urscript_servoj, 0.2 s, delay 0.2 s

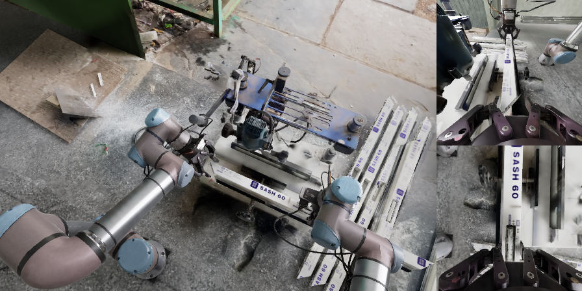R joints 86 -100 113 -103 -90 86, 414 -205 234, 0 0 -100, 100 1 0, 41. L joints 81 -100 122 -118 -132 -101, 401 204 261, -1 -67 -74, -100 0 0, 65. Camera 69 15 1253, 39 19 -90, 44 -90 0
servoj([1.5043, -1.7488, 1.9692, -1.7890, -1.5641, 1.5000]) # right
rq_move(134) # right
servoj([1.4173, -1.7535, 2.1210, -2.0654, -2.3063, -1.7564]) # left
rq_move(65) # left

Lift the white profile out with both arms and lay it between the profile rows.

servoj([1.2259, -1.6731, 1.8571, -1.7522, -1.5644, 0.9928]) # right
rq_move(190) # right
servoj([1.4632, -1.9166, 2.1139, -1.8615, -2.3112, -1.7009]) # left
rq_move(64) # left
